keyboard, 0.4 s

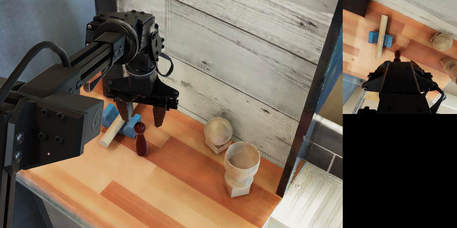R -40 574 465, 0 100 0, 98 0 -21, 39. Camera 672, 0 78 63, 100 0 0

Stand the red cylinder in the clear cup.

> f1 w2 q1 x1
